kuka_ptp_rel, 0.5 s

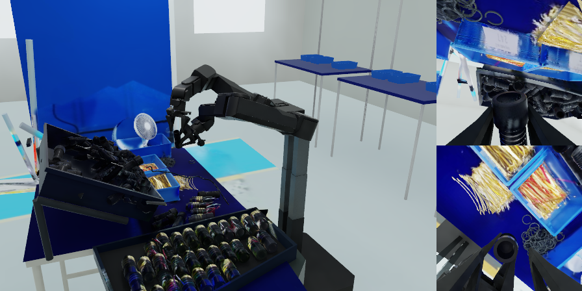R joints -119 12 112 -69 -119 -3 75, 658 -11 227, 19 13 -97, 74 -68 5, 53. L joints 110 -3 -106 88 21 -68 -56, 644 -28 155, 84 6 -54, -18 97 -17, 37. Torso joints 80. Base. Camera 1136 1656 777, -36 -87 -34, -92 38 0

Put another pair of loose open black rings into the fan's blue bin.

R: PTP_REL {A1 2.33, A2 -0.01, A3 -1.62, A4 0.00, A5 1.83, A6 -1.17, A7 -0.28}
R: GRIP(54.4)
L: PTP_REL {A1 0.35, A2 0.00, A3 -0.10, A4 0.00, A5 0.00, A6 -0.01, A7 0.10}
L: GRIP(30.8)
